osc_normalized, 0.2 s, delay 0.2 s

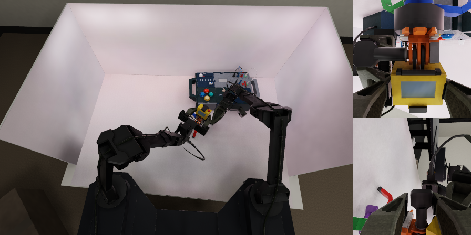R 332 -120 125, -79 55 -27, -22 15 96, 29. L 365 -68 162, 77 -55 -33, 58 82 0, 60. Camera -13 37 922, 42 2 -91, 4 -100 -1

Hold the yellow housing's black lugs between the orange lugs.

[-0.009, -0.012, -0.003, 0.000, 0.017, 0.007, 0.41, 0.003, 0.003, -0.001, 0.000, 0.000, 0.000, -0.43]
